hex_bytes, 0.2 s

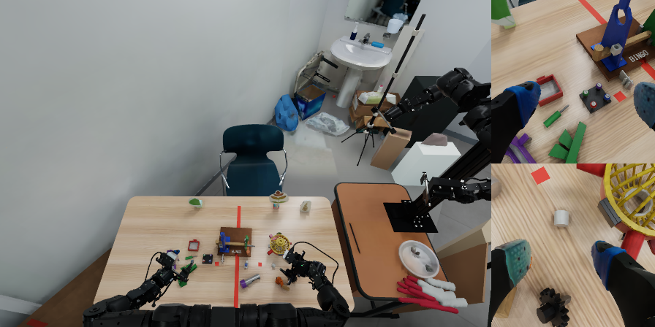R 172 1189 333, -56 76 34, 53 2 85, 45. L -271 1079 336, 46 44 77, 86 0 -52, 74. Camera 1273, -1 78 62, 100 1 0

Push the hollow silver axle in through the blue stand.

87E6808A3A0A8DF5D17E6800800800800800800315
